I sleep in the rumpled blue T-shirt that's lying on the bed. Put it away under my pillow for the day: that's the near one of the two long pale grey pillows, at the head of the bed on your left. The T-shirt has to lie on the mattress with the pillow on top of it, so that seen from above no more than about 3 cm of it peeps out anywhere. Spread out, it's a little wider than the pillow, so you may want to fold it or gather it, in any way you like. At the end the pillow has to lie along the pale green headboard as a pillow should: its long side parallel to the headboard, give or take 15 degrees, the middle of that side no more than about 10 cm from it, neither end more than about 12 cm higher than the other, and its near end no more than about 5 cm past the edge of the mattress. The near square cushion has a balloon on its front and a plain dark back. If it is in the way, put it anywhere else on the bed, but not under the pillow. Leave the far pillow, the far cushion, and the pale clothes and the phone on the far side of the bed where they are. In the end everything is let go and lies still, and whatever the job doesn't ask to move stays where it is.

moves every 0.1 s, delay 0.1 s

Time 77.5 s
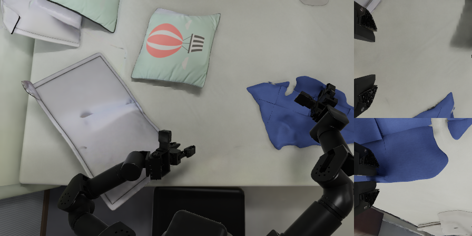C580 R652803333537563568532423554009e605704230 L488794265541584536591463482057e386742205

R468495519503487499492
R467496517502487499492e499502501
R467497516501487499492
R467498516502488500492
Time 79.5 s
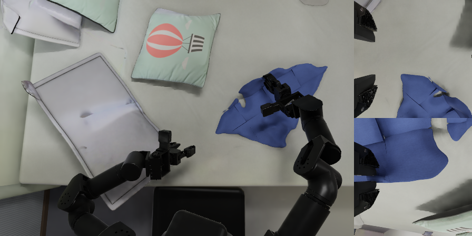C580 R581802345466563570472423557009e595706238 L488794265541584536591463482057e386742205

R468506485498487498492e497500502
R469505486498488499492
R469506482497488498492
R471506481497488497492
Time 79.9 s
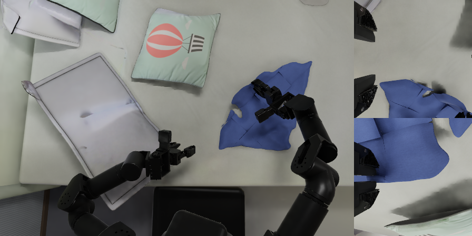C580 R568805339456567560460426554009e593706239 L488794265541584536591463482057e386742205

R472507480497487498492
R472507478497487498492
R475508477497488496492
R475509476497488496492
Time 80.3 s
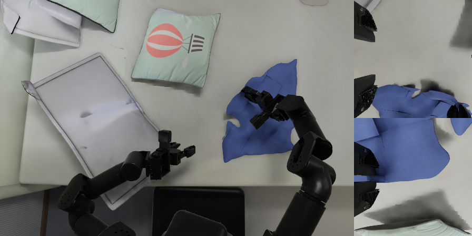C580 R557809330449571548448430549009e590705241 L488794265541584536591463482057e386742205

R476508476497488497492
R478509474497488496492
R478509473497488496492
R479509472497488496492
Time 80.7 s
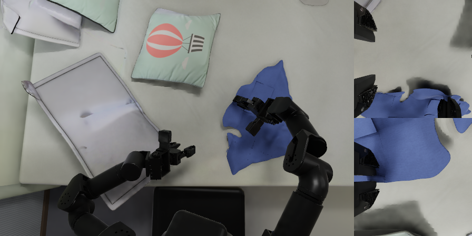C580 R547813319446576535436435541009e586702243 L488794265541584536591463482057e386742205

R481510471498488496492
R481510471498488495492
R488506483498493497492
R489506483499493497492e500499500
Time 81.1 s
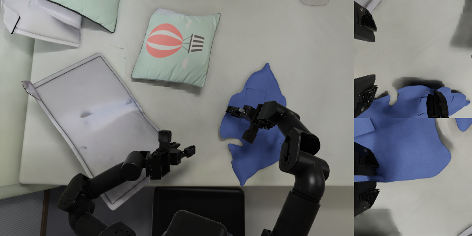C580 R540817307445580523426441533009e582699244 L488794265541584536591463482057e386742205

R488509476499490496492e500498500
R481510470498489496492
R486505482499493498492
R488506481499492497492
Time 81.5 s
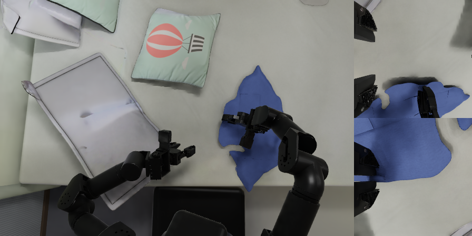C580 R535821298447584515420445524009e581698244 L488794265541584536591463482057e386742205

R488509475499490495492
R485511470499489495492e498499501
R490507479499492497492e503502499
R490505484499495499492
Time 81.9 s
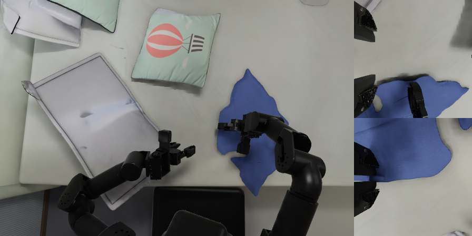C580 R530825288451587507414451513009e579697245 L488794265541584536591463482057e386742205

R491506484500494498492
R491506483499494498492
R493505487499495498492
R495504491500496498492e504503499
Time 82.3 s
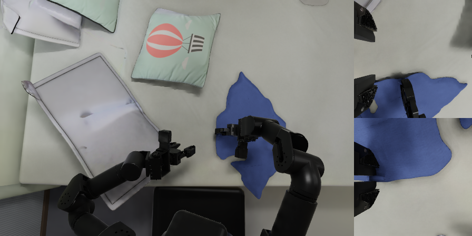C580 R527827282453588502412453507009e578697245 L488794265541584536591463482057e386742205

R496503492500497499492e507504498
R495502493500498500492
R496503493
R496503493500498499492
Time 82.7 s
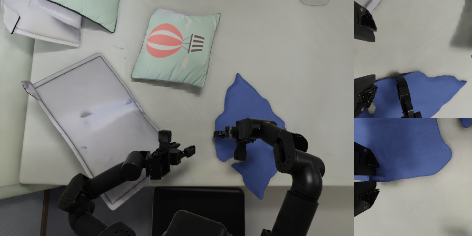C580 R526828279455589500411455504009e579698245 L488794265541584536591463482057e386742205

R496502493500497499492
R497501495e504504499
R498501498e505504499
hold
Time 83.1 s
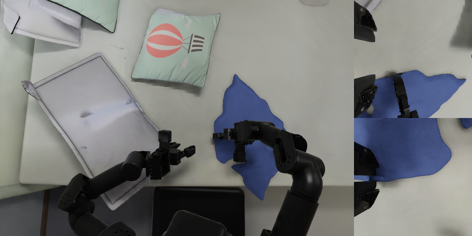C580 R525829276456590499410456501009e579698245 L488794265541584536591463482057e386742205

hold
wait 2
R500500501500500499521
R500500500500500499521
R500499501500500500517
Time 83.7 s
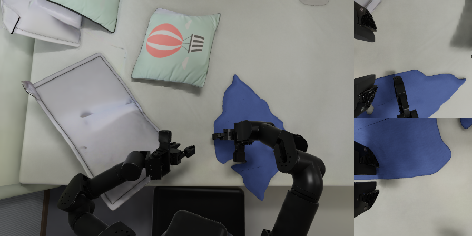C580 R525829276456590499410456501016e580698245 L488794265541584536591463482057e386742205

R501500501500500500507
hold
hold
hold
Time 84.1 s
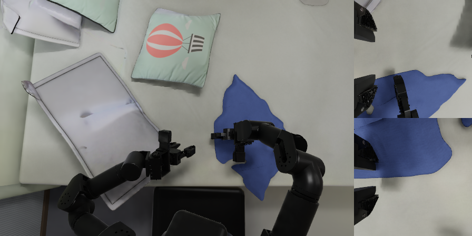C580 R524829276456590499410456501028e580698245 L488794265541584536591463482057e386742205

hold
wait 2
R506486500 L501500500
R511472500
R513464501 L501500500
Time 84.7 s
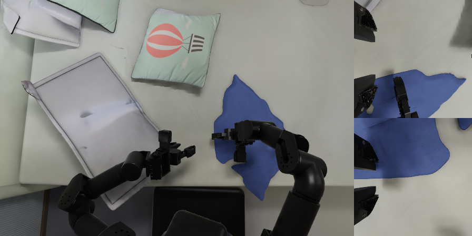C580 R526826276456590499410456501028e581696244 L488794265541584536591463482057e387742206

R507478500
R510480500 L501500501
R517475499 L502501501
R521468503 L502501501
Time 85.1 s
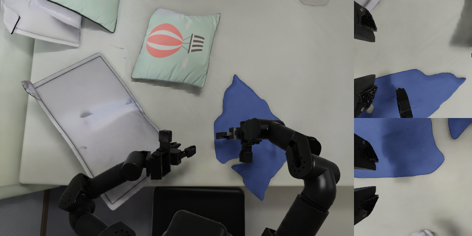C580 R531816276456590498410456501028e586688241 L488794265541584536591463482057e387743206

R511480501
R515486501500502500500 L511505504
R525486501 L522510506500498502500
R532482504500503499500 L528512506499498503500
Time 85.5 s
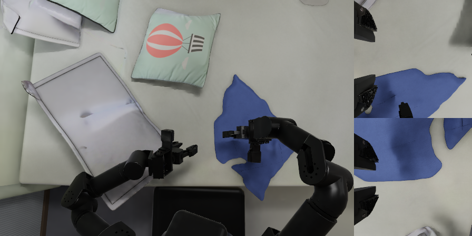C580 R539808276456590499410456502028e590682237 L491796266540584536592464482057e390745207

R518489504 L518507503
R519491503500502500500e514498491 L518507505499499502500
R528490502500502500500e517498488 L524512508499497503500
R535488506501504499500 L533514506499498503500
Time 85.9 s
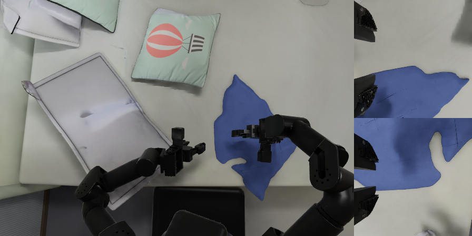C580 R549803277457590500410457505028e595679233 L500800269536586536593467485057e400751213

R519491504 L519509503
R520492504 L518509504499499502500
R527490503500502500500 L523514508499497503500
R536488506501504499500 L531516506498498503500
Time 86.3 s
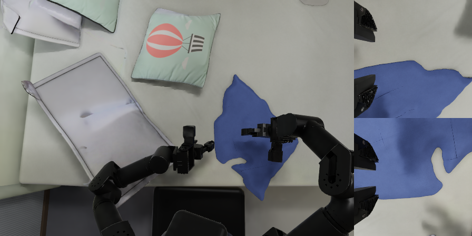C580 R560800278458591501409458508028e600677230 L509804271532588536595471488057e410756217

R521492504 L519510503
R520492504500502500500 L514513504500499503500
R527490503500503500500 L515522507500497505500
R536488506501504499500 L521527504498498505500
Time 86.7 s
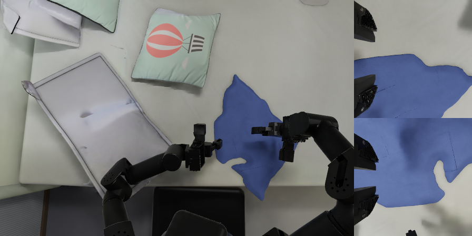C580 R571796279459591503409459511028e603677227 L518811273527589536596475491057e421759220

R521492503 L513516502499499503500
R520492504500502500500 L510518503500499503500
R527490503500502500500 L511526505499498504500e519498508
R536489506501504499500 L514532503498498505500e524498509
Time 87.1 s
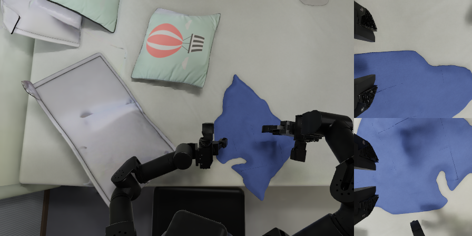C580 R581793280460592504409460514028e605676225 L523820274521591535598480494057e430760222

R521492504 L508518503500499504500
R520492504 L503506501
R527490503500502500500
R535489505500504499500
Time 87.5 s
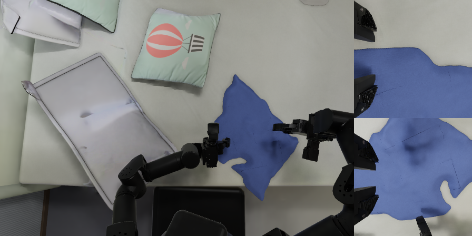C580 R592789282461592506409461516028e607676223 L526826275517592534598483495057e435760224

R521494502 Le497494506
R521494503500502499500 Le496493507
R528492502500503500500
R532491504501503499500e504508500
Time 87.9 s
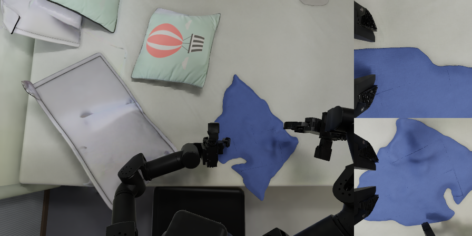C580 R603786283462592507410462519028e607678223 L526826275517592535599484495057e435758225

R521494502
R515495503500502500500
R515495503
R516496502500502500500 Le496493507
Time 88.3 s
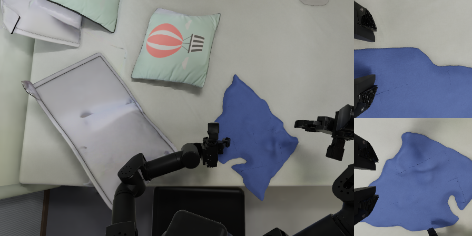C580 R613783284464593508410463522028e608680224 L526826275517592534599484495057e435758226

R512497501 Le496493507
R510497501
R508498501
R506498501500501500500
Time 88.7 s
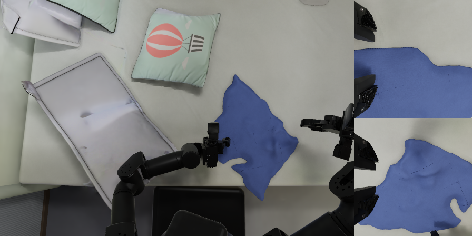C580 R618781285464593509410462523028e607682225 L526826275517592535599484495057e434757227

R506499500
R506499500
R506499500500501499500 Le497494506
R504499500 Le497493507
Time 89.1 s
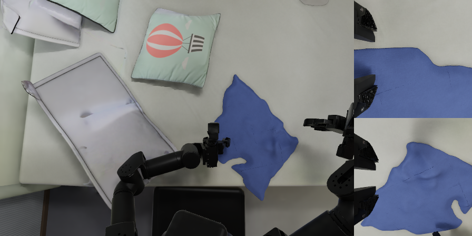C580 R621780285464593509410463524028e607683226 L526826275517592534598483495057e434756227

hold
hold
hold
hold
L498502500
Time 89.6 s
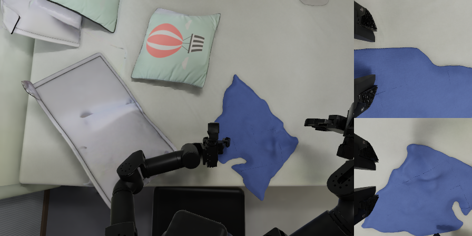C580 R621780285465593510410464524028e607683226 L526826275517592535599484495057e434755229

L497504502
L496505502
L496505502499499500500
L495506503
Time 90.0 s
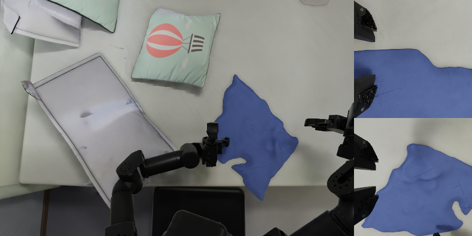C580 R621780285465593510410463524028e607683226 L526827276517592534598483495057e433755229

L496505502
L496505502
L497506501
L497505501
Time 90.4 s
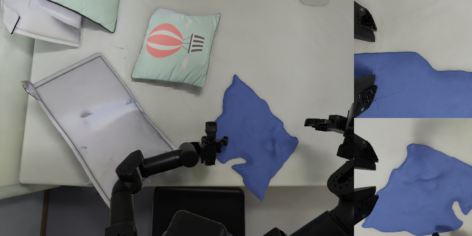C580 R621780285465593510410463524028e607683226 L524829277517592534598483496057e433755229

L498505500500499500500
L499506500
L499506499e501496504
L499505499e501496505
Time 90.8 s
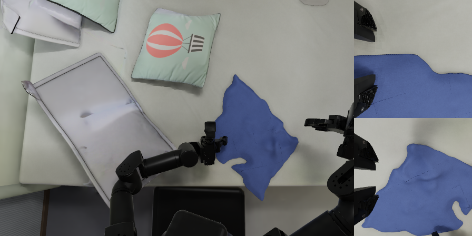C580 R621780285465593510410463524028e607683226 L524831277517592534598483497057e433755228

L499504501
L499504501
L500504501
L501504500
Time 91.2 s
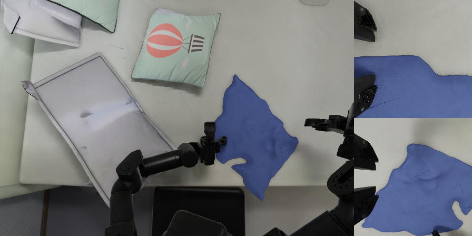C580 R621780285465593510410463524028e607683226 L523833277517592534598483497057e433754229

L501504500
L500505499
L500500500
L500500500
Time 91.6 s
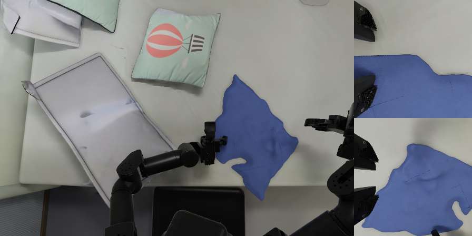C580 R621780285465593510410463524028e607683226 L524833278518592535598483497058e433754229

hold
hold
hold
hold
L500501500500500500460
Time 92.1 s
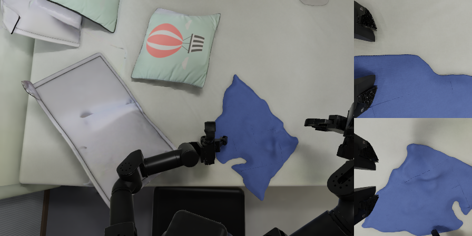C580 R621780285465593510410463524028e607683226 L524833277517592534598483497058e433754229

L500501500500500500460
L500502499500500500460
L499504497500500500465
L495505497500500501477
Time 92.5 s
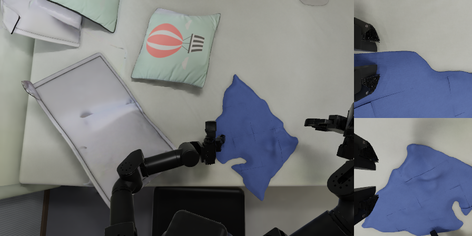C580 R621780285465593510410463524028e607683226 L525832278519592535598481496020e434754229

L496506496499500501484
L496506495498500501491
L497505495499500501491
L497505495499500501491
